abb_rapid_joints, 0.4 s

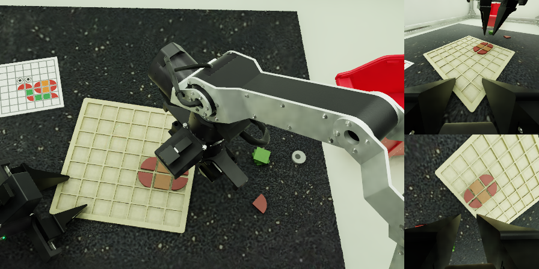R joints 40 111 73 -48 1 -88, 279 -69 42, 4 2 -100, 79 61 4, 32. L joints -15 99 7 50 31 29, 238 132 14, 47 -67 -58, -84 -55 -5, 54. Camera 9 3 691, 44 -11 -89, -5 -99 10
T_ROB_R: MoveAbsJ [39.5,111.1,72.9,-47.9,1.3,-88.2], vmax, fine, tool0;
T_ROB_R: g_MoveTo 31.8;
T_ROB_L: MoveAbsJ [-15.0,99.0,7.2,50.4,30.8,28.5], vmax, fine, tool0;
T_ROB_L: g_MoveTo 53.5;

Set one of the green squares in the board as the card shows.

T_ROB_R: MoveAbsJ [33.0,107.4,69.7,-48.2,0.7,-76.1], vmax, fine, tool0;
T_ROB_R: g_MoveTo 34.7;
T_ROB_L: MoveAbsJ [-14.9,99.7,6.3,45.4,28.0,29.3], vmax, fine, tool0;
T_ROB_L: g_MoveTo 52.4;
